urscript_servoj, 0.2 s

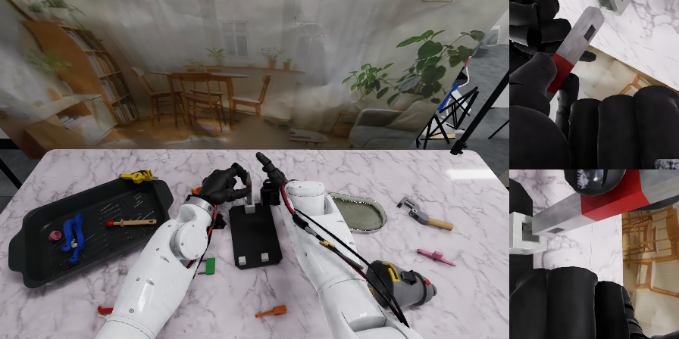R joints -63 -98 83 -55 0 31 0, 634 -12 106, 57 81 14, -44 16 88, 95, tips -60 -90 183, -51 -225 200, -24 -135 99, -2 -129 88, 10 -129 84. L joints 74 -90 -76 -63 53 -12 6, 577 4 122, 20 -95 -25, 98 21 -2, 13, tips -9 146 194, 2 158 182, -23 135 90, -9 132 79, 7 126 76. Camera 96 -11 705, 68 0 -73, 0 -100 1
servoj([-1.1064, -1.7073, 1.4524, -0.9662, 0.0072, 0.5342, 0.0070]) # right
rq_move(0) # right
set_thumb([-0.060, -0.090, 0.183]) # right
set_index([-0.051, -0.225, 0.200]) # right
set_middle([-0.024, -0.135, 0.099]) # right
set_ring([-0.002, -0.129, 0.088]) # right
set_little([0.010, -0.129, 0.084]) # right
servoj([1.2927, -1.5737, -1.3182, -1.1011, 0.9259, -0.2084, 0.1105]) # left
rq_move(221) # left
set_thumb([-0.009, 0.146, 0.194]) # left
set_index([0.002, 0.158, 0.182]) # left
set_middle([-0.023, 0.135, 0.090]) # left
set_ring([-0.009, 0.132, 0.079]) # left
set_little([0.007, 0.126, 0.076]) # left

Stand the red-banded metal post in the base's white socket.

servoj([1.2826, -1.5760, -1.3143, -1.0713, 0.9314, -0.2186, 0.1304]) # left
rq_move(255) # left
set_index([0.002, 0.159, 0.182]) # left
